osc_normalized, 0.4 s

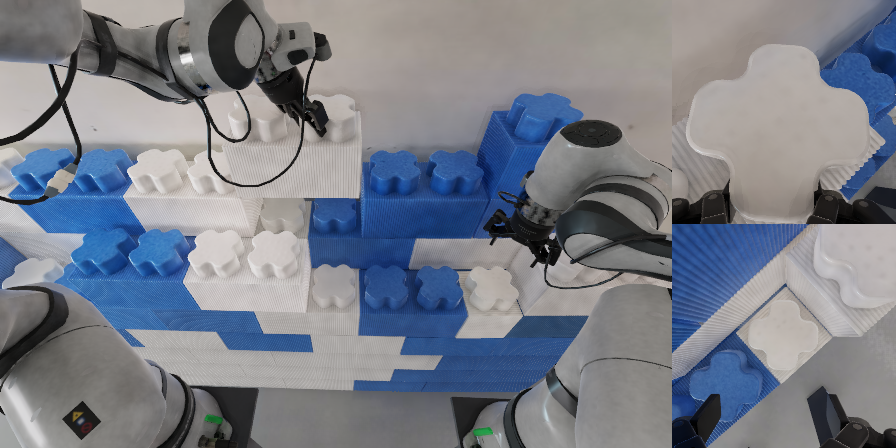R 357 -373 998, 13 -11 -99, -65 -76 0, 89. L 518 87 1221, 33 -32 -89, -65 -76 4, 57. Camera -106 2 1603, 67 4 -74, 4 -100 -2

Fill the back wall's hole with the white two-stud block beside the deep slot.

[0.000, 0.000, 0.000, 0.000, 0.000, 0.000, -1.00, 0.013, -0.042, -0.231, 0.040, -0.016, -0.010, 0.64]
